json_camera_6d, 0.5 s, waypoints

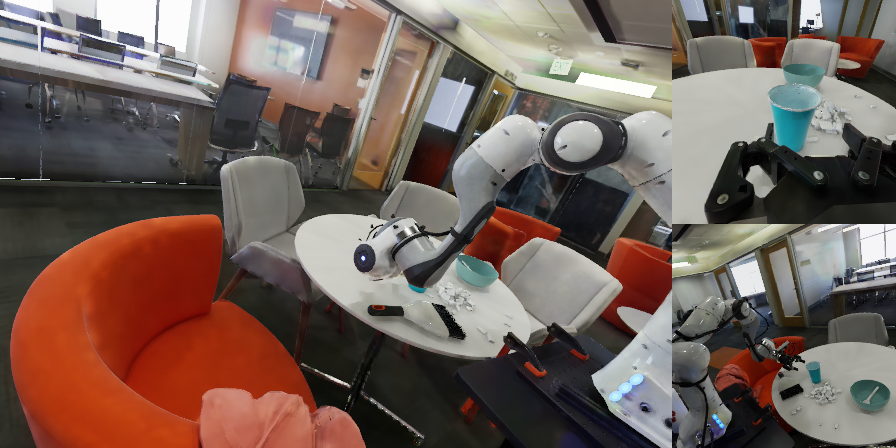R 267 137 1111, 58 15 80, 68 44 -58, 88. Camera 558, 30 -88 -37
{"arm": {"position": [0.267, 0.137, 1.111], "rotation": [0.441, -0.884, -0.157, 0.685, 0.444, -0.578], "gripper": 0.088}}

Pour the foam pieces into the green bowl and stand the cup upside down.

{"arm": {"position": [0.252, 0.165, 1.136], "rotation": [0.435, -0.880, -0.193, 0.670, 0.459, -0.584], "gripper": 0.088}}
